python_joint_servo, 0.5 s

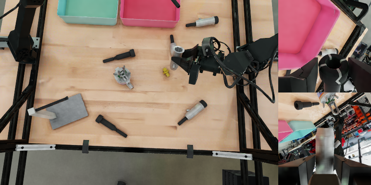R joints 31 59 31 6 44 47, -50 -133 215, 27 92 -28, -79 37 48, 30. L joints 33 128 117 -38 18 -95, 260 -69 176, 6 -70 -71, 48 -61 63, 34. Camera -309 -16 884, 20 0 -98, 4 -100 0
right.servo_j([0.541, 1.034, 0.534, 0.111, 0.762, 0.816])
right.gripper.move(0.030)
left.servo_j([0.574, 2.233, 2.042, -0.662, 0.311, -1.650])
left.gripper.move(0.034)

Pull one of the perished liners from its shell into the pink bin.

right.gripper.move(0.000)
left.servo_j([0.565, 2.330, 2.042, -0.832, 0.200, -1.968])
left.gripper.move(0.000)
